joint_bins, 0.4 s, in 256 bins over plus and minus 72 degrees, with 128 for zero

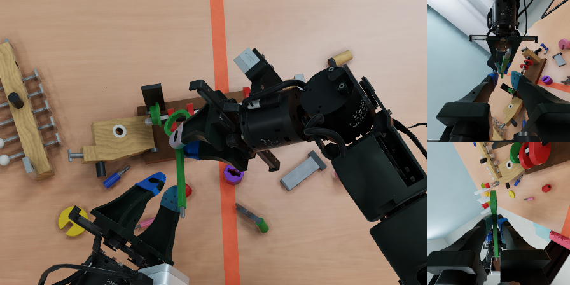R joints 23 13 -30 78 89 -31 -64, 273 47 172, 2 83 -56, -33 -52 -79, 7. L joints 30 -18 11 89 41 17 -41, 218 67 180, 81 -59 5, -33 -53 -78, 21. Camera 40 25 918, 30 -2 -95, -6 -100 0

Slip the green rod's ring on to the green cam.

128 128 128 128 128 128 128 0 121 129 130 125 129 126 129 58
